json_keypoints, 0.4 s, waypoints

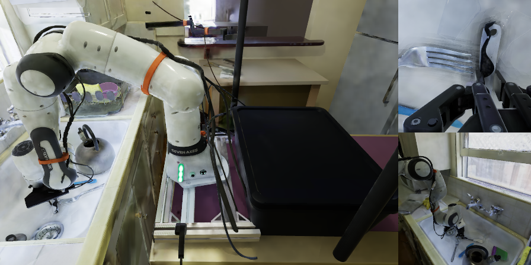R 575 -47 -165, 15 -20 -97, 84 54 2, 19. Camera -44 633 616, -1 -84 -54, -100 1 0
{"arm": {"points": [557.1, -23.6, -49.1, 558.6, -57.6, -165.8, 591.0, -36.7, -165.1]}}

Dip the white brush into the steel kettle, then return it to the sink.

{"arm": {"points": [565.1, -20.5, -48.3, 571.7, -50.9, -164.6, 588.9, -40.6, -164.6]}}
